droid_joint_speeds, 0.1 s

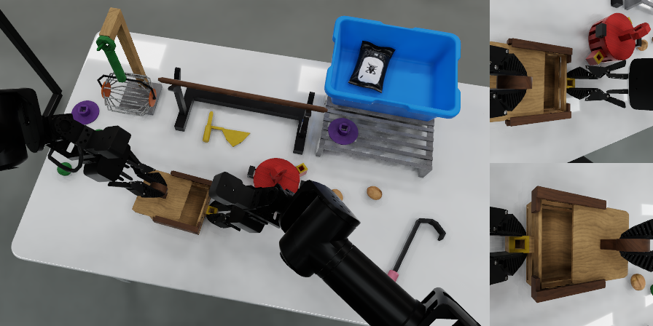R joints -27 -13 59 -88 4 43 42, 373 137 29, 6 64 -77, 100 -9 0, 20. L joints -95 54 -151 -78 50 -29 -39, 383 255 99, -7 -65 -76, -100 10 0, 14. Camera 142 22 896, 39 7 -92, 18 -98 0

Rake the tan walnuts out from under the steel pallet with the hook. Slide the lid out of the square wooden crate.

[0.00, 0.00, 0.00, 0.00, 0.00, 0.00, 0.00, 0.92, 0.21, 0.06, 0.06, 0.50, 0.09, -0.38, -0.29, 1.00]
